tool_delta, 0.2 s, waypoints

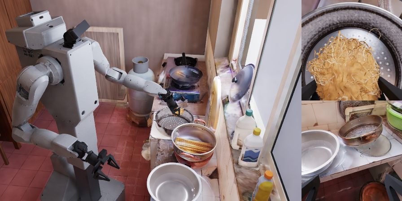R -193 1073 910, 84 36 -41, -44 -2 -90, 89. L 199 1223 1630, 44 89 11, 25 0 -97, 67. Base. Head 18 54. Camera 1358, 0 56 83, 100 0 0

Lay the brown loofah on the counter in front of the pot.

R500500500500500500500 L468533491495501508483 B500500500
